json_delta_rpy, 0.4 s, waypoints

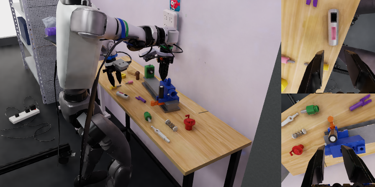R 294 -26 151, -12 -9 -99, 25 96 -12, 28. L 144 153 62, 15 -22 -96, -87 -49 -2, 34. Camera -87 -875 585, 28 83 -48, 95 -32 0

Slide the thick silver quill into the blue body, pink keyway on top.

{"right": {"position": {"x": -0.9, "y": 0.9, "z": -0.9}, "rotation": {"roll": 0.1, "pitch": 0.1, "yaw": 0.1}, "grip": 0.36}, "left": {"position": {"x": -2.8, "y": 0.4, "z": -12.8}, "rotation": {"roll": 0.0, "pitch": 0.6, "yaw": 0.7}, "grip": 0.43}}
